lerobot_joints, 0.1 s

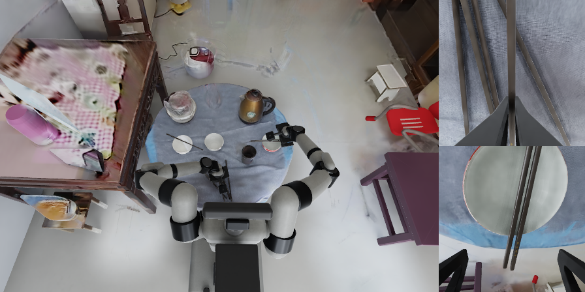R joints -50 44 -58 -68 -22 3 -55, 543 -314 120, 20 -2 -98, 96 20 20, 88. L joints -44 41 -80 -105 -51 -8 -64, 316 50 46, 0 -1 -100, -25 97 -1, 6. Camera -140 48 1279, 48 0 -88, 1 -100 0
{"right_j1.pos": -50.4, "right_j2.pos": 43.7, "right_j3.pos": -58.1, "right_j4.pos": -68.3, "right_j5.pos": -21.6, "right_j6.pos": 3.1, "right_j7.pos": -54.5, "right_grip.pos": 98, "left_j1.pos": -43.7, "left_j2.pos": 41.0, "left_j3.pos": -80.3, "left_j4.pos": -105.5, "left_j5.pos": -51.4, "left_j6.pos": -8.5, "left_j7.pos": -64.2, "left_grip.pos": 6}

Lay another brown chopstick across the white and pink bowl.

{"right_j1.pos": -51.5, "right_j2.pos": 44.5, "right_j3.pos": -59.6, "right_j4.pos": -70.2, "right_j5.pos": -21.7, "right_j6.pos": 2.6, "right_j7.pos": -55.5, "right_grip.pos": 99, "left_j1.pos": -44.5, "left_j2.pos": 42.4, "left_j3.pos": -79.7, "left_j4.pos": -106.7, "left_j5.pos": -50.3, "left_j6.pos": -7.5, "left_j7.pos": -64.5, "left_grip.pos": 0}
